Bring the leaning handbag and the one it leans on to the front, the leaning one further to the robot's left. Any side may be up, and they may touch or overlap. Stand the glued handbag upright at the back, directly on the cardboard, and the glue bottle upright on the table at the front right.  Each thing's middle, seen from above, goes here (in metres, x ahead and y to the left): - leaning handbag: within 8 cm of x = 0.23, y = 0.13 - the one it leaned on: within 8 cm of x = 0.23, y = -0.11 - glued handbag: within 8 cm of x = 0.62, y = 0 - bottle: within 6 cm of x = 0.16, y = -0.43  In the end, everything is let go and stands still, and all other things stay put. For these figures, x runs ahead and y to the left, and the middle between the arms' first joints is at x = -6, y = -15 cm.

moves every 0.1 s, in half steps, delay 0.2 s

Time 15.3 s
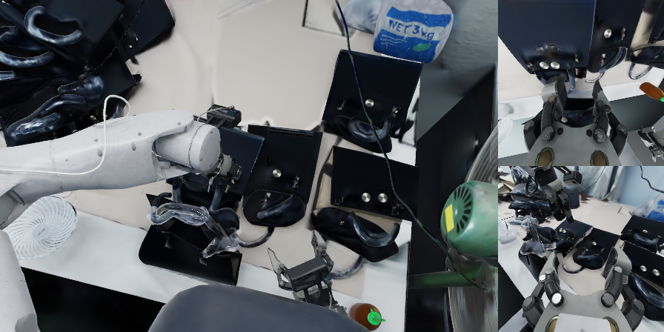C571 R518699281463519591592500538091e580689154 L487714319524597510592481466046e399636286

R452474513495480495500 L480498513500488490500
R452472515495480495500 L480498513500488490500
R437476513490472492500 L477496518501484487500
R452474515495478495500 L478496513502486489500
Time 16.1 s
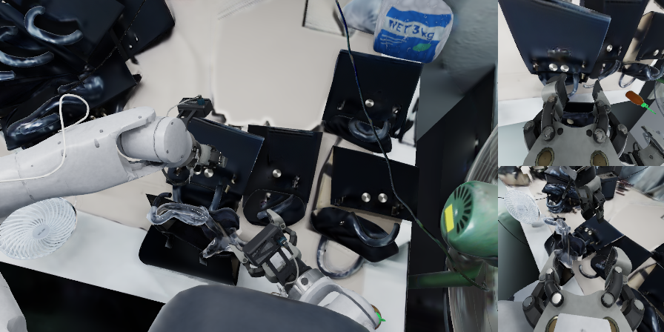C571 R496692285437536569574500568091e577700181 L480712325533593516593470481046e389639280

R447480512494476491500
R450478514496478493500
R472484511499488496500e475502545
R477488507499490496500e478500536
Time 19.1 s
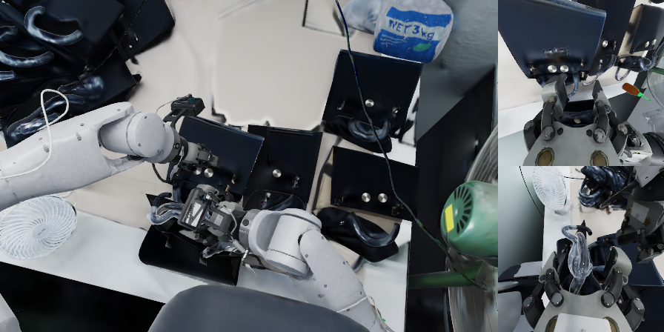C571 R467703295418548533537499593085e565699217 L477713325546588510587457475046e384636276

R496502501500500502460 L472512504493504487500
R498502499500500500460 L472510504493504489500
R498504499498500500461 L472510504493504489500
R500474498498500500461 L478508503496504491500
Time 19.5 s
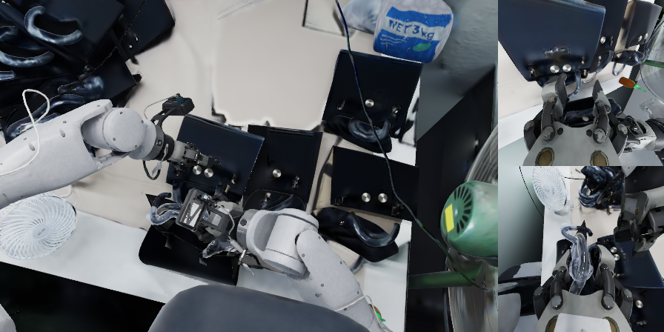C571 R466703295418547533537499593041e564700217 L473715326556583504580447473046e381637273

R502444500500502500461 L478508503496502493500
R511422502502508501462 L486504501497500495500
R518420498502514501476 L486504503498500499500
R518422496503514503476 L492502500498500499500
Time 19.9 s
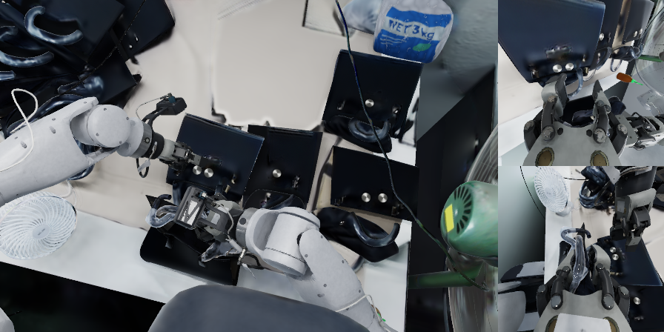C571 R466697295419549533538500592025e564699218 L469716326562579500576441472046e380638272

R509444496503508503476 L494502501
R510454498503508503490 L496502499
R512458499500510502490 L496500501
R512456499502510501490 L496500501
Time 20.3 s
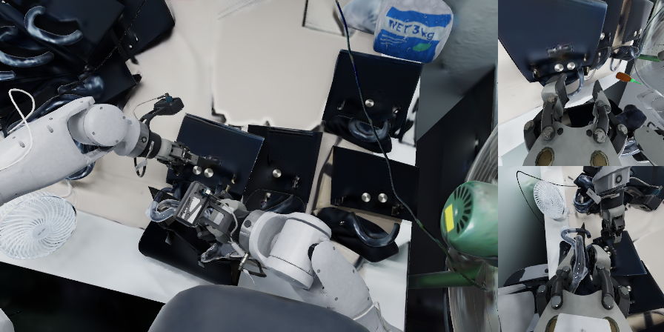C571 R470686294422548540546500589026e563698220 L468716326562578499575440473046e380638272

R510464498502508501490
R506470499503506503490
R506474501e520488514
R506478501500504502490e524484517
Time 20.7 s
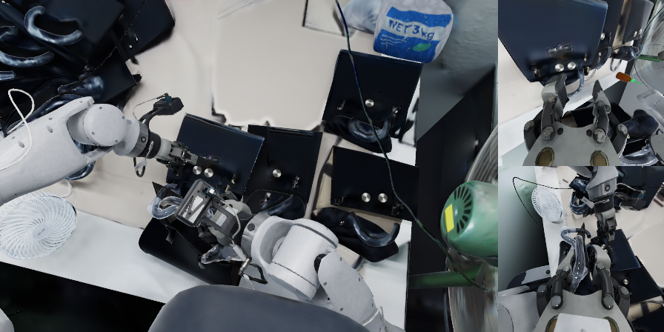C571 R472680293425549545551500586026e563698221 L468716326562578499575440473046e380638272

R508480500
R506480499502504500490
R506480499
R502486500e514490509
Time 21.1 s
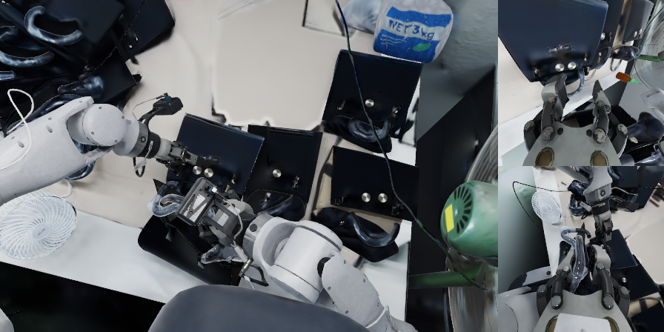C571 R473677293426548547554500584026e566696223 L468716326562578499575440473046e380638272

R500490500e514492507
R502494501
R500494500
R500494500
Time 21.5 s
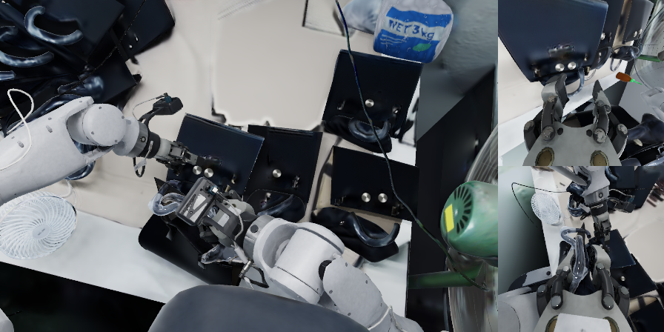C571 R474675293427548548554500584026e567695225 L468716326562578499575440473046e380638272

R500496500
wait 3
R528496514500510500490
R556494528500520500490
R565496532500522500490
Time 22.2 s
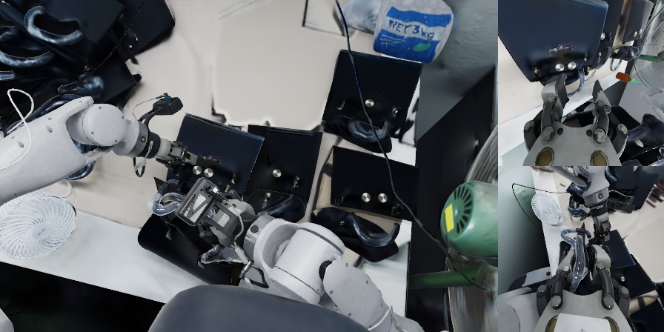C571 R474675293427548549555500583026e568694224 L468716326562578499575440473046e380638272

R564500528500522500490e539490489
R566500530500522500490e543488490
R569498533501522498490
R547496524500514498490
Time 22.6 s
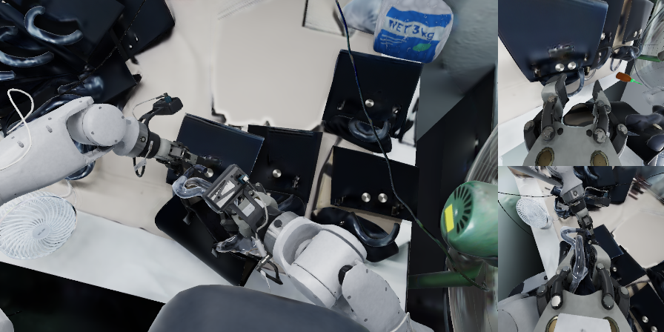C571 R486674299435547559568501574026e573694222 L468716326562578499575440473046e380638272

R543496525500516500490
R555496534500522500490
R565496542500524500490e529484500
R543498527500514500490e528482504
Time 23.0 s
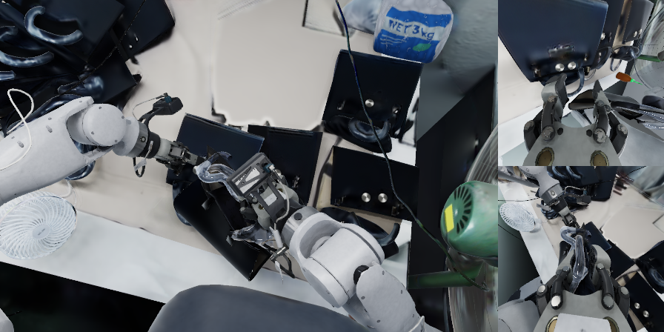C571 R497673305443547567576500564026e577692221 L468716326562578499575440473046e380638272

R539496534501516498490
R546498547500522498490
R547496551500522498490
R536492547498520500490 L507518478511502502500
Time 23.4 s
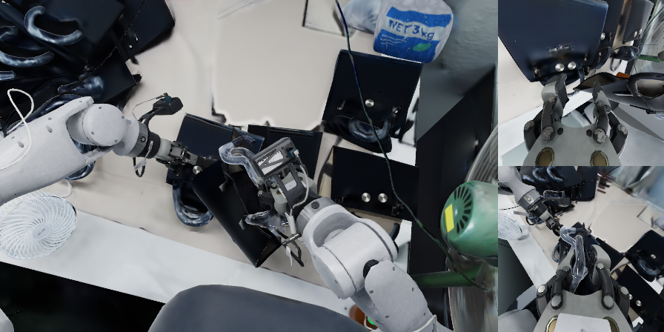C571 R507672312453547575585500553026e581690222 L468716326562578499575440473046e380638271

R527492547500518502490 L515536458521502503500
R520492543500514502490e502482524 L520548438523502503500
R515494538500512500490e503480524 L520548436523500503500
R511496530500510498490 L516540445517502504500
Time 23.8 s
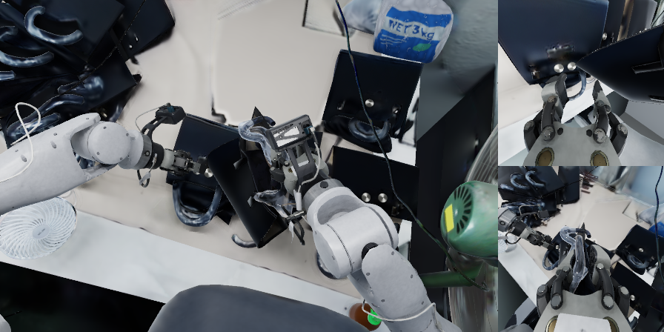C571 R514671322463548580591501541026e580688226 L470721322561579508576444467046e378639269

R507496531500510500490 L518540445517502504500
R506496534500510500490 L521544448523500503500
R505496532500508500490 L520544444519500502500
R502496536500508500490 L526546463511500502500
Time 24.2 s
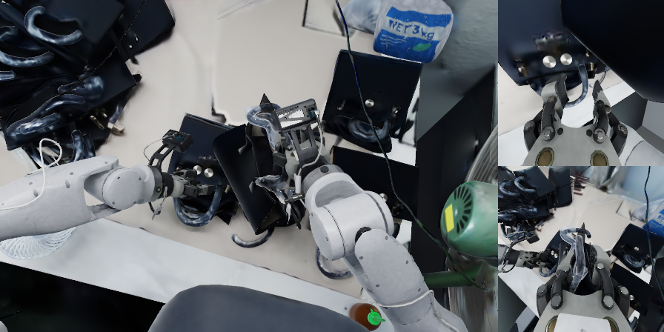C571 R517670329470548583594502533026e579685230 L473729313559578522578453458046e376641266

R500494545500512500490 L537550481506502501500
R497492548500512500490 L534544494
R492492547500510500490e481478533 L523534503e521534512
R493492549500510502490e481478531 L513518505502500500460e511522504
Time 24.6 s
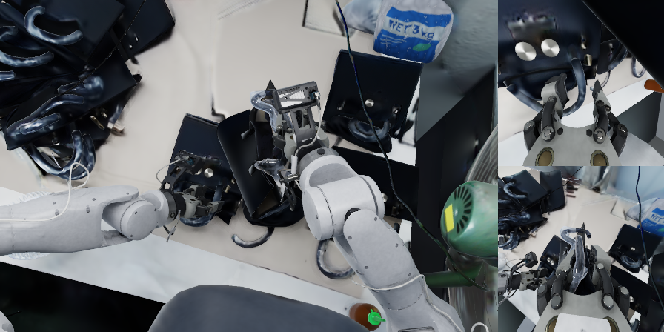C571 R518670337476548584597502526026e576683235 L479738308558576528578457455046e378646268

R493492549502510500490 L507508503502500500460
R490494547502510500490 L505504497500500500468
R489496548500510500490 L503504497500500500481
R489496548500510502490 L506504499500502500483
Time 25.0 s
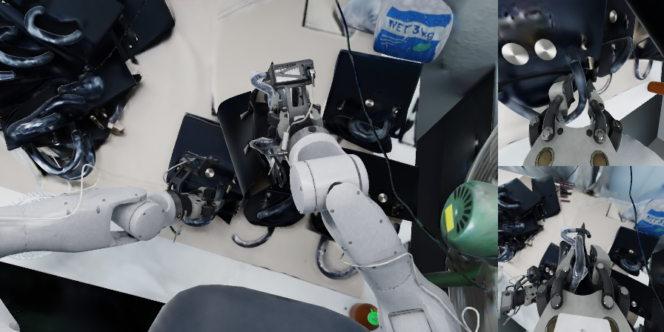C571 R517669346483548586598503518026e571679241 L481741308558576529578457455019e380649269

R489496548500510502490 L506504499500502500484
R489498548500510500490 L504494499500500500485
R489498548500510500490 L503484497500500500485
R487500552500512502490 L480486478499506504490
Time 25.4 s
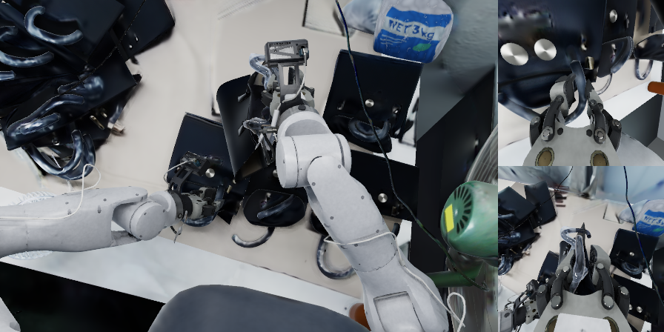C571 R515669356489548587599504511026e564676246 L481741308558576528578457455016e380649269

R484502557500512502490 L458492460498510509490
R486500538500508500490 L464498469497508507490
R486502544500510500490 L468500470497508505490
R485508561500512502490 L463500463497510507490
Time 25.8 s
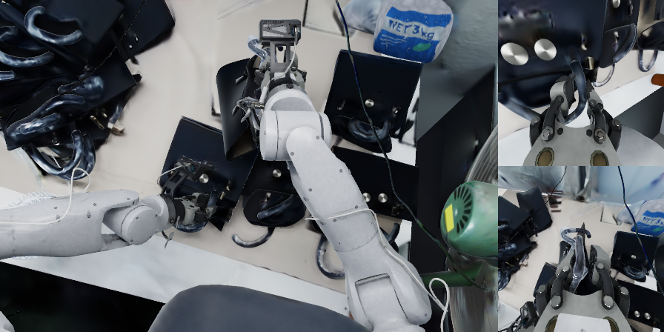C571 R514670366496548588600505503026e556671251 L476740304556579525578459452016e377646266

R481510568500514502490 L455500457498508509490
R483504543500508502490 L473500471499506506490
R478524528499508502490 L470500470497506507490
R477546532500510502490 L460500460498510509490
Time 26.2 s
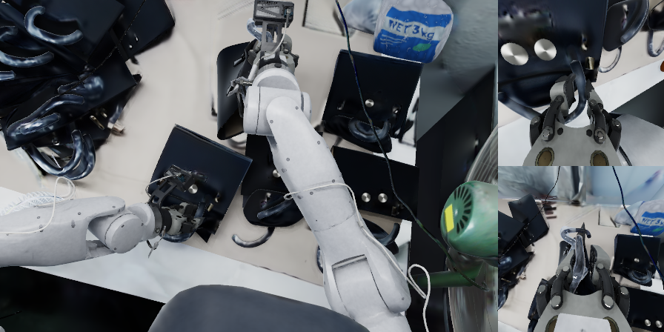C571 R512672378503547588600506494026e545663255 L468741297553582520577462449016e373643262

R472558529499510502490 L453502456498510509490
R474558502 L460500462500508508490
R474558477 L460500462500508508490
R481564472 L462500462500508508490
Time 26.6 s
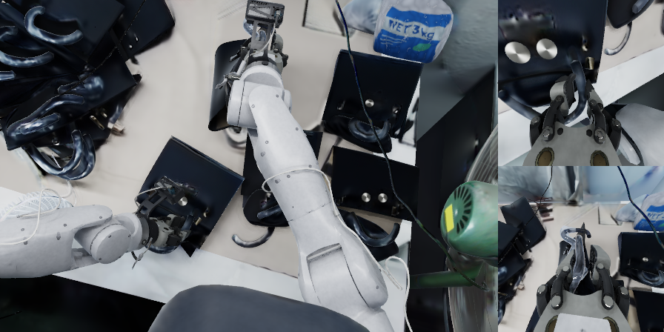C571 R509681384508547588599508487026e535658256 L459741289549586515576466445016e369639257

R491550479e514530491 L473500473499504504490
R494540483e515522492 L478500474499504504490
R496532484 L475502473499506506490
R496536484 L478502474499504504490
